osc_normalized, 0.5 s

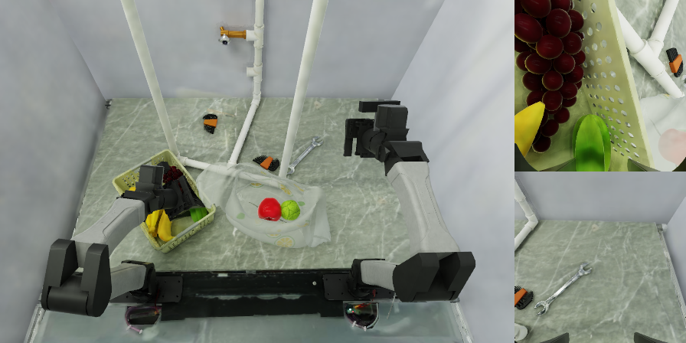R 337 -303 233, 75 1 -66, 2 -100 1, 74. L 226 178 55, 42 -49 -77, 21 -77 60, 58. Camera -177 18 953, 52 -3 -86, -2 -100 3

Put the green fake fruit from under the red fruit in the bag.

[0.000, 0.000, 0.000, 0.000, 0.000, 0.000, -1.00, -0.020, -0.024, -0.061, 0.009, 0.045, -0.013, -0.55]
